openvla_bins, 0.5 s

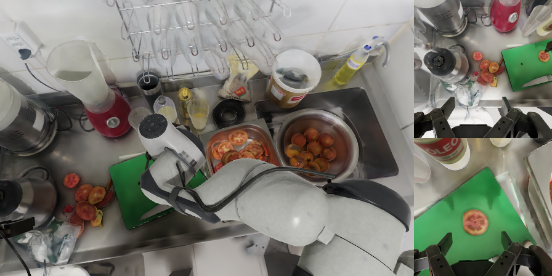R -130 95 917, 0 35 94, 98 18 -7, 88. L -463 207 607, -3 10 99, 99 -15 5, 88. Camera 1207, 0 -35 -94

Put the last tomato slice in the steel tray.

128 138 156 128 128 128 254 128 128 128 128 128 128 254
